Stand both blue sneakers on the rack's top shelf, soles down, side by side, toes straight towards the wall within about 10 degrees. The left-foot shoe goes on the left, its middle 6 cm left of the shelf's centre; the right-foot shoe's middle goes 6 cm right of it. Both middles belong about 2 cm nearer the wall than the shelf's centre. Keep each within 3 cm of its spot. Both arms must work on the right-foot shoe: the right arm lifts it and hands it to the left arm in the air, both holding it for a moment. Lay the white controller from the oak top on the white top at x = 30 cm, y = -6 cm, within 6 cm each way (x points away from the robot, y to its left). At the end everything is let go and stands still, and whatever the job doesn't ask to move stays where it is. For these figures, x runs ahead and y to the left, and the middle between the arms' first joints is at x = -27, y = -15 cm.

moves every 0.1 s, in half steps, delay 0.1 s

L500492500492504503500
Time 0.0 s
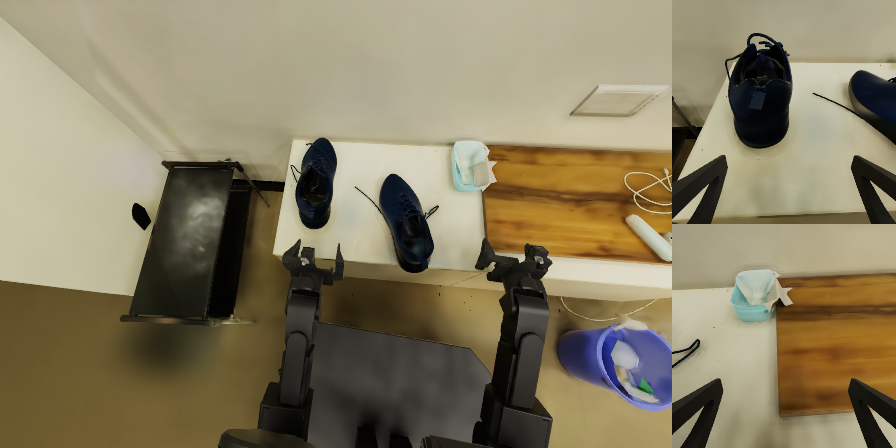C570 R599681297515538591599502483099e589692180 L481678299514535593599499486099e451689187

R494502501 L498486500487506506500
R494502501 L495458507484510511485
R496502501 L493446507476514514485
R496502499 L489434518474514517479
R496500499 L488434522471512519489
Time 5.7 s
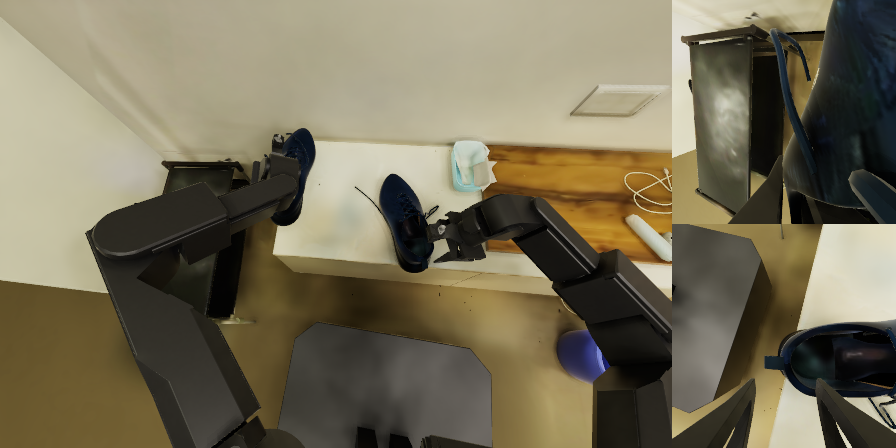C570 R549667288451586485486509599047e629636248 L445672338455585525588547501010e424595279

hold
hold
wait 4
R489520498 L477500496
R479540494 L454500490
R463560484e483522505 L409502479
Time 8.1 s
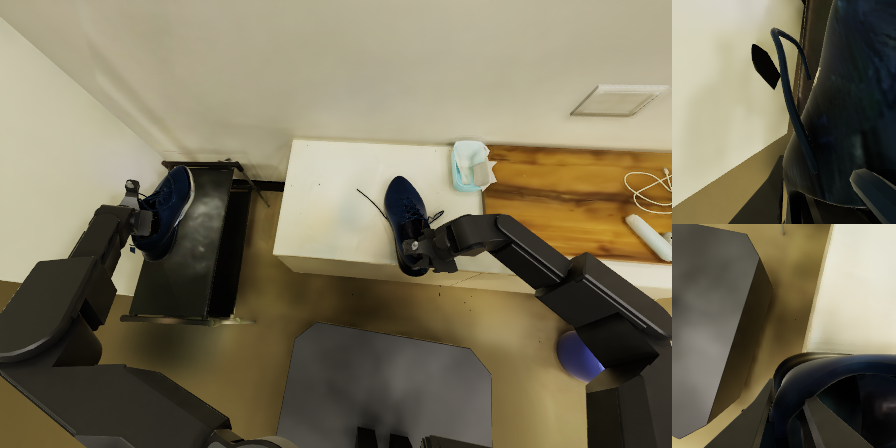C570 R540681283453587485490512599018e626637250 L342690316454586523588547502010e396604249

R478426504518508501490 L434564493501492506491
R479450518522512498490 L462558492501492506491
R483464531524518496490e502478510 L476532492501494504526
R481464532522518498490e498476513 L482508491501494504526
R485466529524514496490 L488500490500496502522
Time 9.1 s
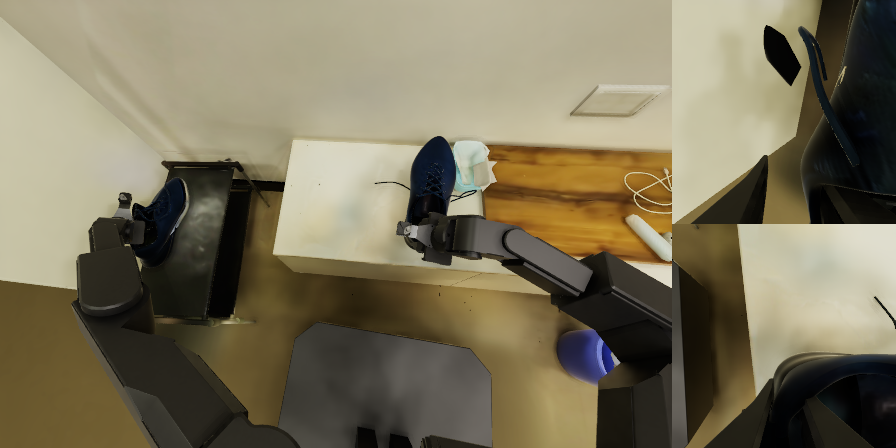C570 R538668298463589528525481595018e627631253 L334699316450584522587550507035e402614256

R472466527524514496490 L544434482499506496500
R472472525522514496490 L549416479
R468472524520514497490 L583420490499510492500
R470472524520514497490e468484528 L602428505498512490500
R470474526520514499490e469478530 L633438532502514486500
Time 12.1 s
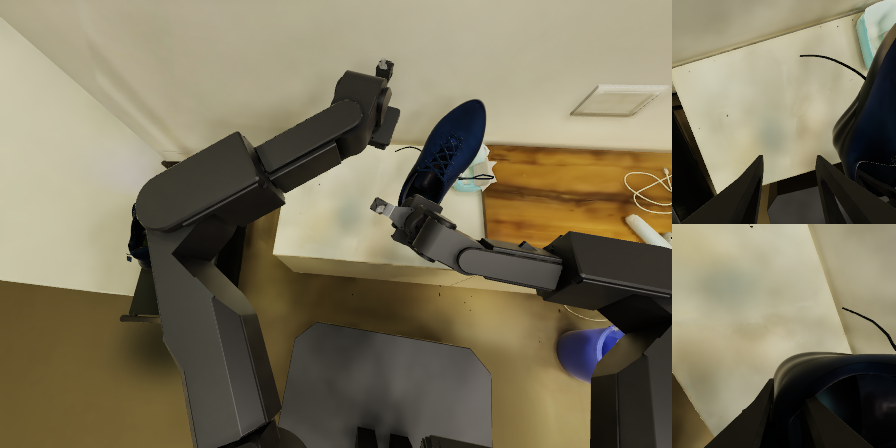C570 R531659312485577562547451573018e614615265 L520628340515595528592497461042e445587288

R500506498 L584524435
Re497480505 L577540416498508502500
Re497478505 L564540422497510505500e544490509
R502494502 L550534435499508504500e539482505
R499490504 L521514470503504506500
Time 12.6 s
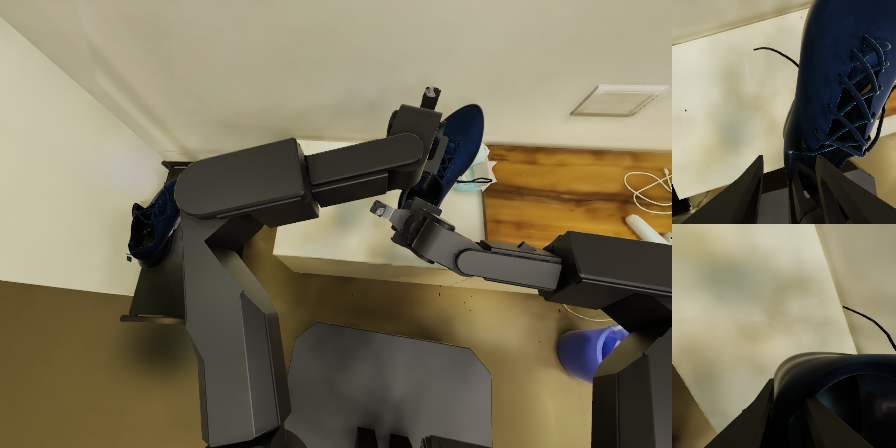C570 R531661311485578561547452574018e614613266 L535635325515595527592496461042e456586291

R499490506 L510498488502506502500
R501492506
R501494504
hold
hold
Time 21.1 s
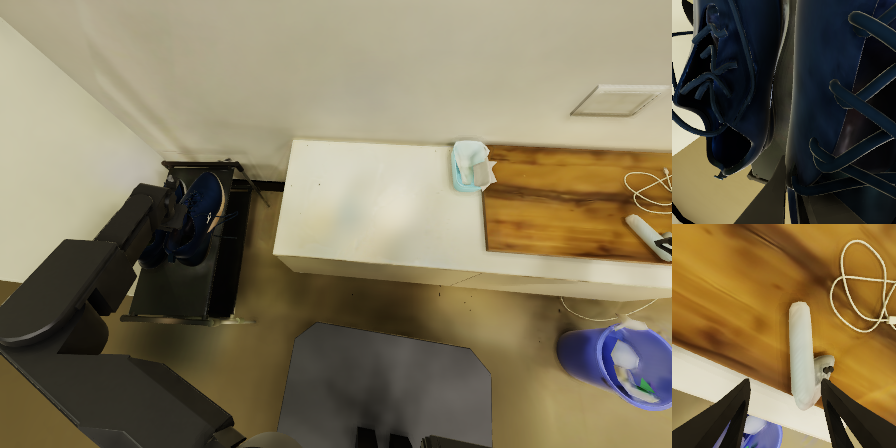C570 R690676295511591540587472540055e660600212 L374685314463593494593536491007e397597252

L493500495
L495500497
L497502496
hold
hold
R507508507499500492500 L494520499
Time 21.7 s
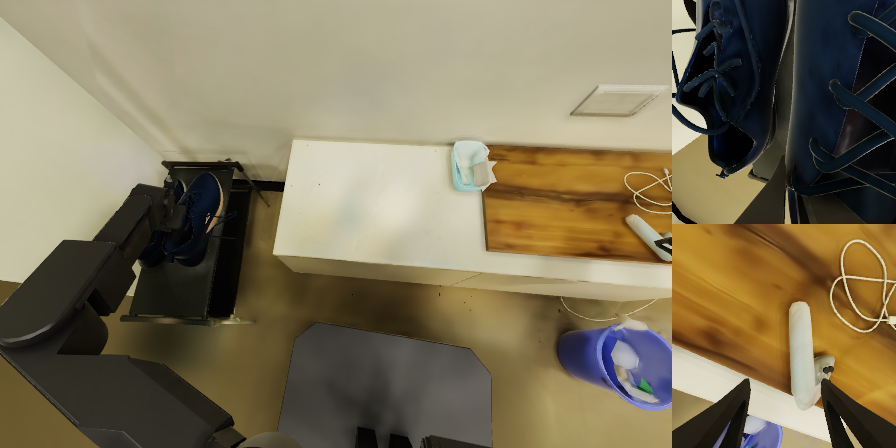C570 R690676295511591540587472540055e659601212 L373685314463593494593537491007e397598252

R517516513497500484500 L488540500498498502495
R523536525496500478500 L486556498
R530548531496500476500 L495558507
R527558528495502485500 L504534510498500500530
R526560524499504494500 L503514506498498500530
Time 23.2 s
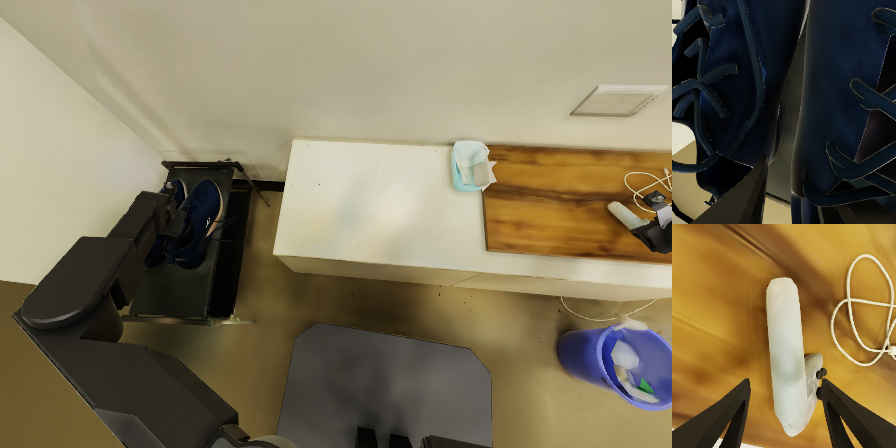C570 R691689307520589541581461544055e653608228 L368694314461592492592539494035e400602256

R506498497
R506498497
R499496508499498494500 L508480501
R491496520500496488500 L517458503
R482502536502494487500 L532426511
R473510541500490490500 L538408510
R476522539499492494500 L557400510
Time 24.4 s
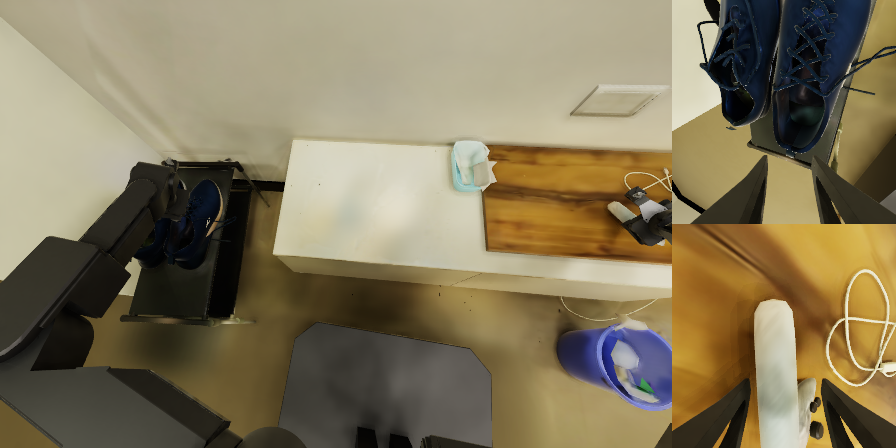C570 R693694314528586542576453545053e647612237 L388665314460591489592539496035e395591248

R493510505500498500483 L542474507504506499500
R491510508500498500491 L520484511504506499500
R493508507498498500461 L510490510
R489506508498498500467 L508490509
R489504508498498500470 L508490509
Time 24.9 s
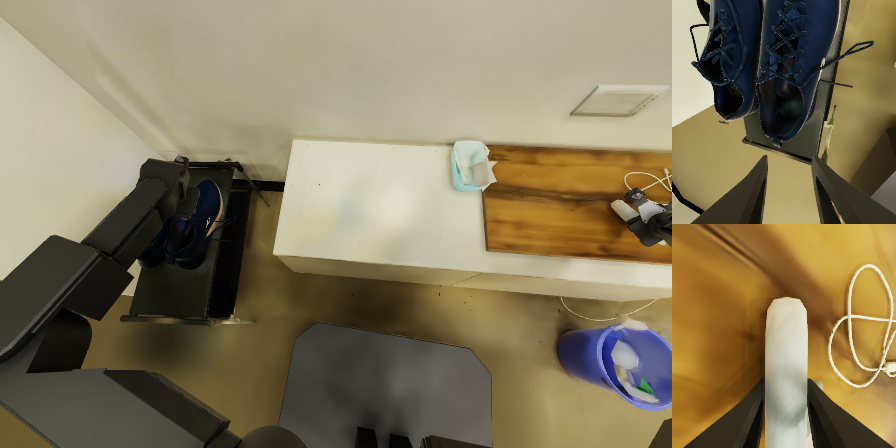C570 R694695314529586542576453545032e645613239 L394662314461591490592539495035e395590247

R485504509500496500470 L508490509
R487504508500498500470 L507492507
R487504506 L505494505
R489504506 L505496503
R482486501 L502498502
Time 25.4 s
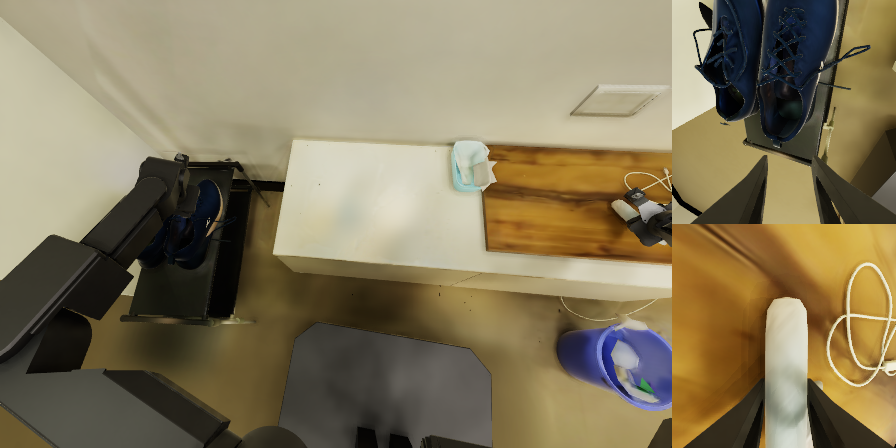C570 R694695314530586542576452544032e647612237 L395661315461592492592539494035e395589247

R475468498
R451442496503496504490 Le505486505
R450418490 Le505484505
R425412501509496505490 L499504496
R406422508509494505490 L497510492
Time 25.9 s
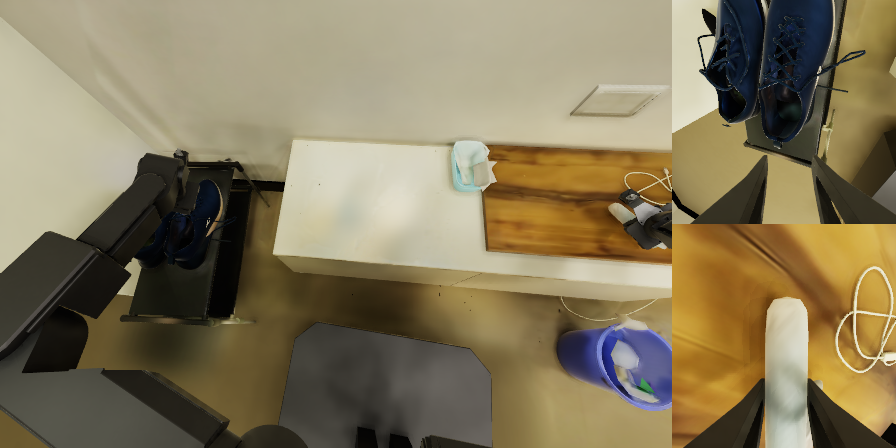C570 R685687309532587538575452546032e653608228 L396660316461592493592539494035e396588248

R408446510507494505490e520492454 L497510494
R429454510509494505490e514498465 L497504496
R467468508509498505490
R501486492
R515488495
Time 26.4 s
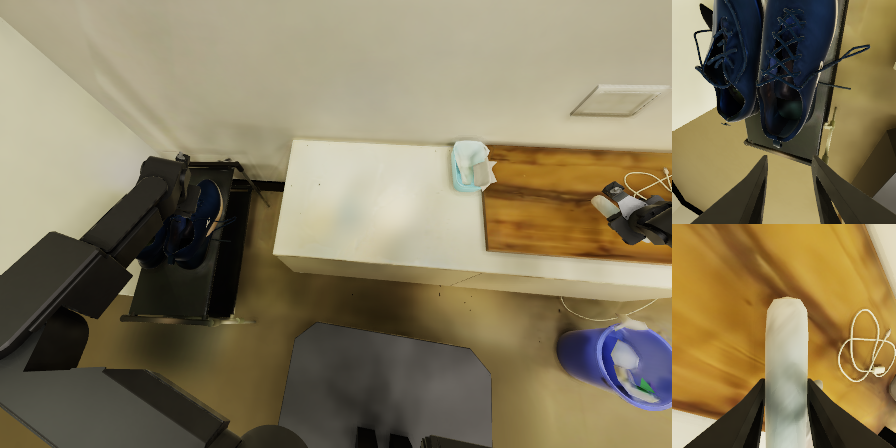C570 R669680311527587542574453549032e656605221 L395661315460591492592539494035e396588248

R516486497
R514486498
R512490498
R506492501
R500496502
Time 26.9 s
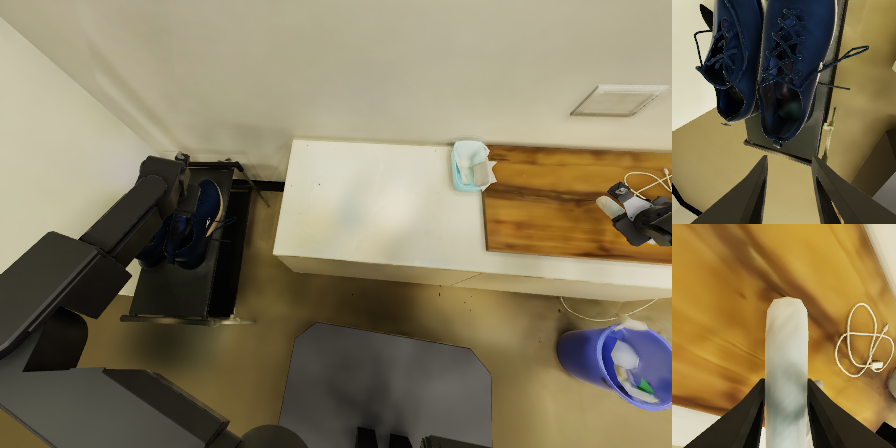C570 R671679310528586542575453547032e657605219 L395661315461592492592539494035e396588248

R500496502
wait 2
R476496502500496500490
R454494502500492500490
R409488504500482502490
R375484505500474502490
R351480506500468502490
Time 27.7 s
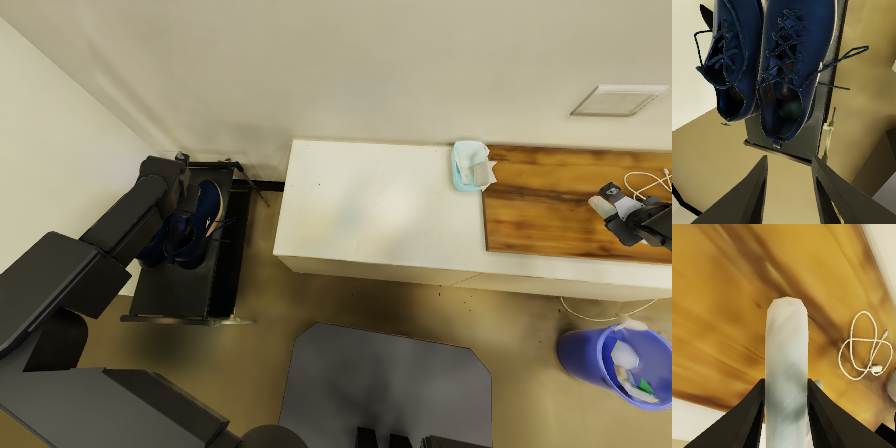C570 R659678310526586543571453552032e657605219 L395661315461592492592539494035e396588248

R341478507502466502490
R333474511502464502490e491518520
R328472514502464502490e485524533
R318480517503462504490
R323492510500462502490
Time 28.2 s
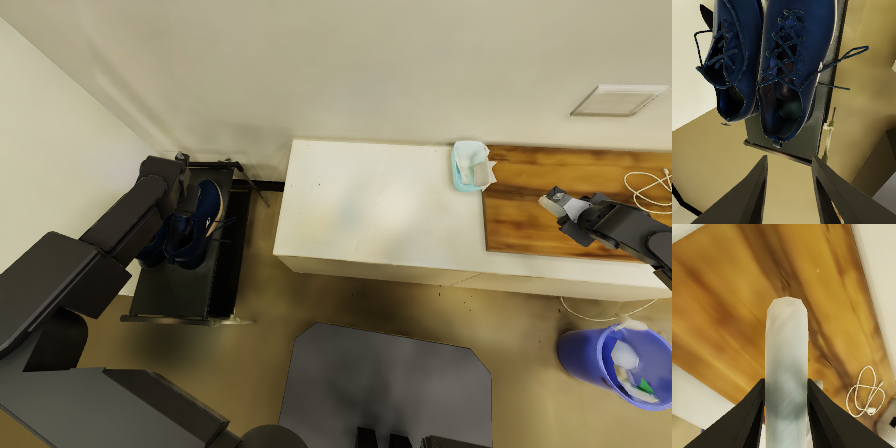C570 R624672311514586548557453568032e654608224 L395661315461592492592539494035e396588248

R330494515500464502490
R335496519502464500490
R336502526502462500490e443534581
R336504528500462500490e434536585
R340512538500464502490
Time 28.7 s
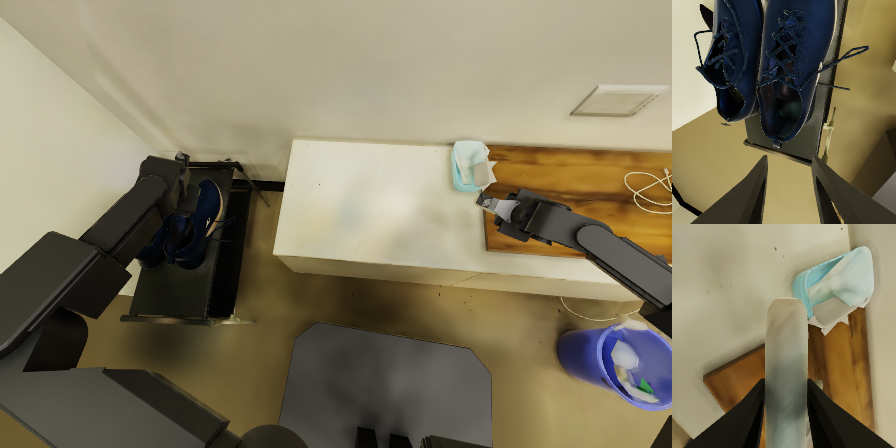C570 R590671315501586550537453580032e645612239 L395661315461592492592539494035e396588248

R349520542500464500490
R358526545500466500490
R362526548502468498490
R363526552501468496490
R363524554501468496490e380512572
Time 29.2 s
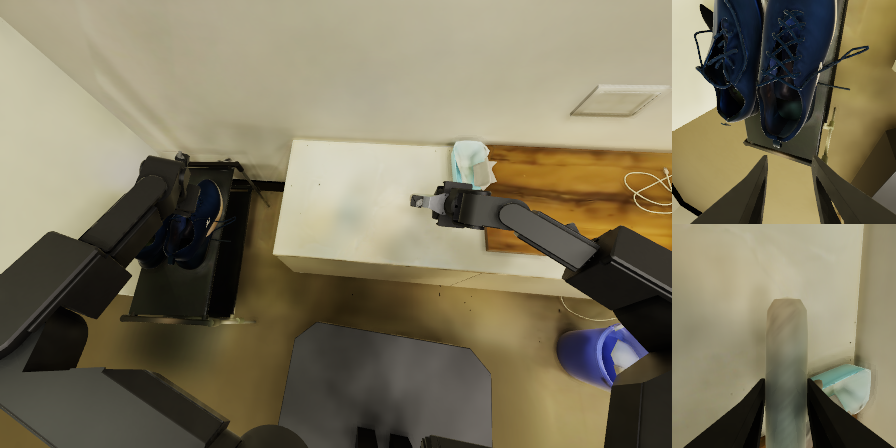C570 R553676325484586548512453588032e624618258 L395661315461592492592539494035e396588248

R379540553501478496490e380524557
R392560547500488500490
R418582532
R439594523
R469592509495502495490
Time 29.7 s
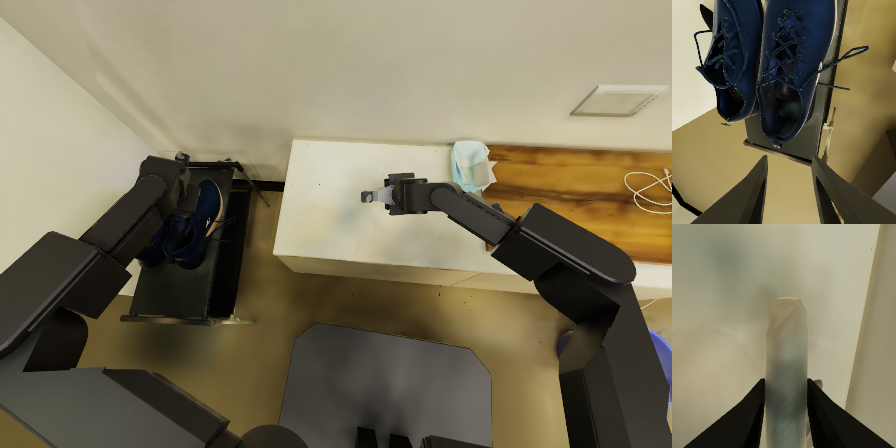C570 R525688336476585547498451587032e598623270 L395661315461592492592539494035e396588248

R488580502497502494490
R503524493499500496526
R507480483499500496526
R508432466500496500524
R524402461502496502506
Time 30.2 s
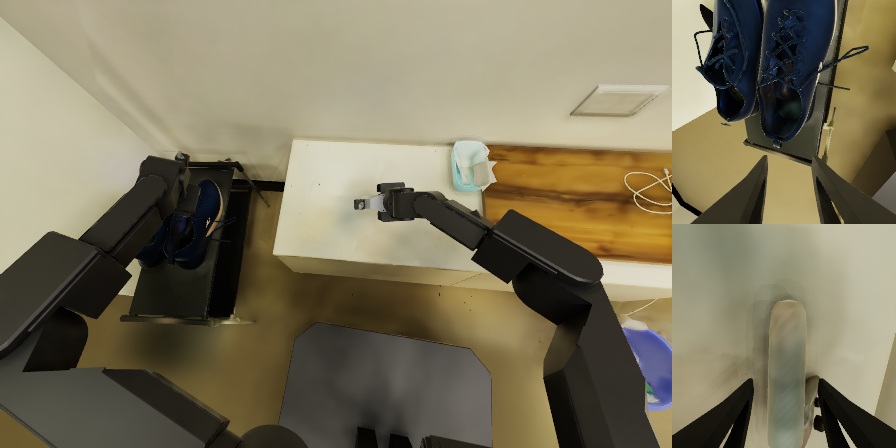C570 R525696334480587544499454589053e595627270 L395661315461592492592539494035e396588248

R542390462507496503500e589476476
R549396455504494501500e590478470
R537424455501494504500
R527442469504494501500
R507466484
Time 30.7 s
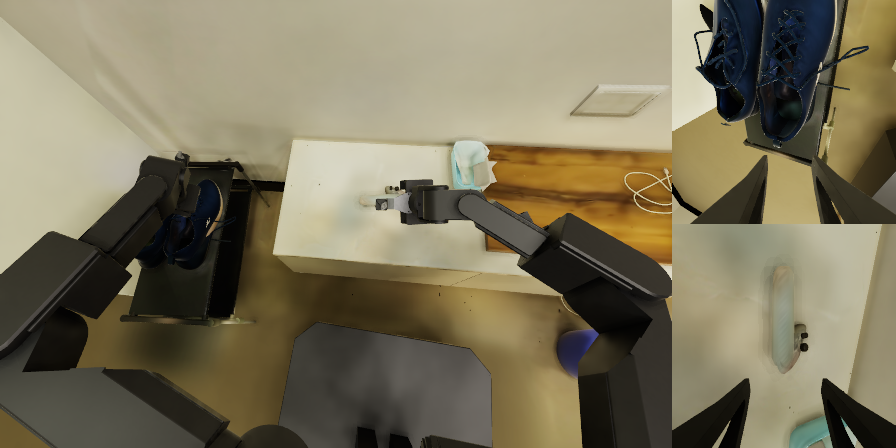C570 R538674324479587545499454589056e613622265 L395661315461592492592539494035e396588248

R497484492
R493496497
R495496497
R495496497
R496498499
R496498499
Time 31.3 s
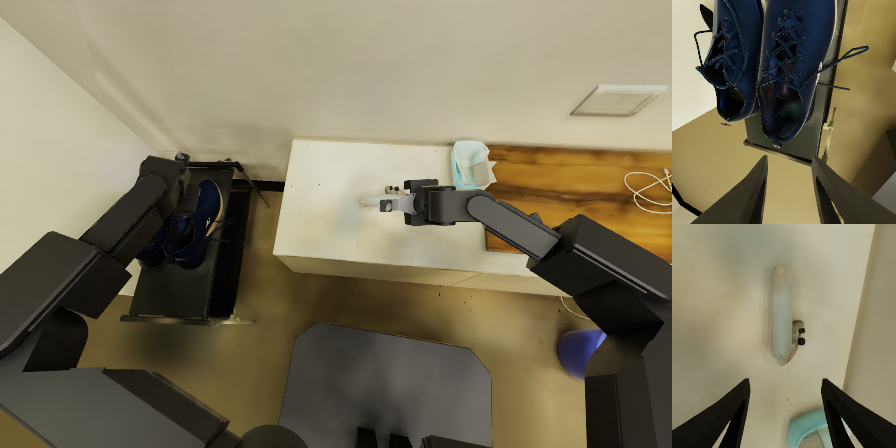C570 R538673324478586546498453588056e615621264 L395661315461592492592539494035e396588248

hold
hold
hold
hold
hold
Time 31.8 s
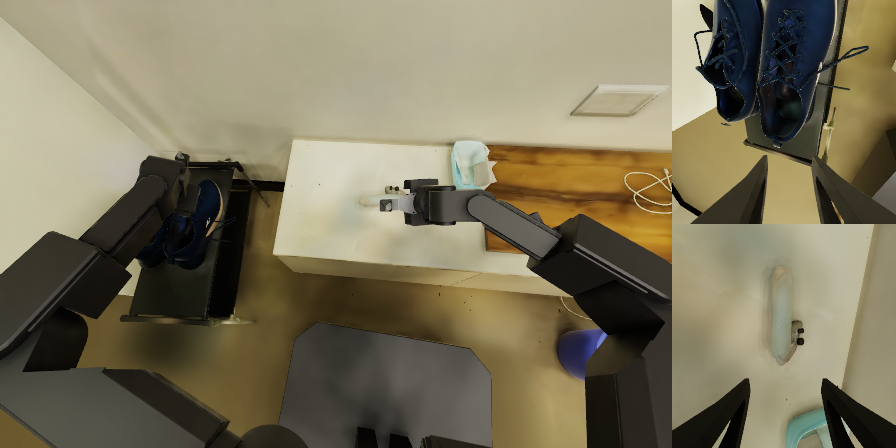C570 R538672324478586546498453588056e615620264 L395661315461592492592539494035e396588248

hold
hold
hold
hold
hold
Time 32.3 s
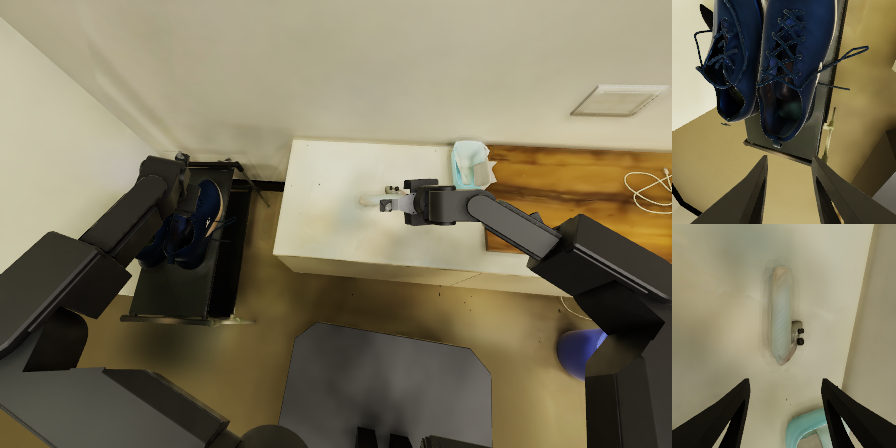C570 R538672324478586546498453588056e615620264 L395661315461592492592539494035e396588248

hold
hold
hold
hold
hold
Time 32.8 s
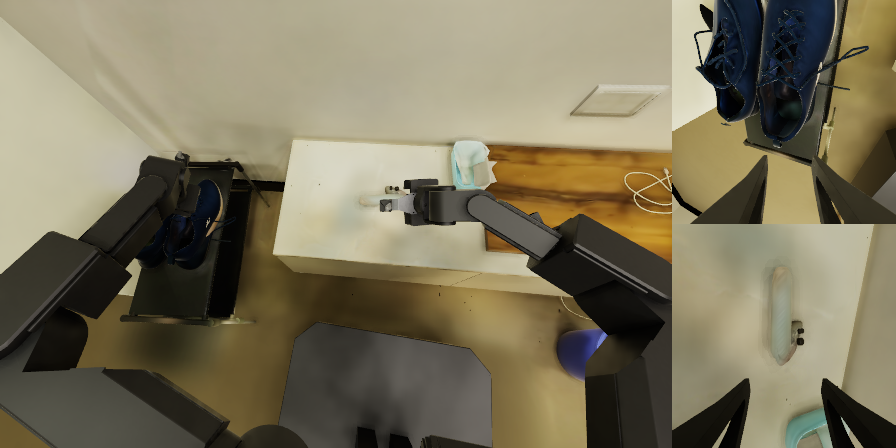C570 R538672324478586546498453588056e615620264 L395661315461592492592539494035e396588248

done
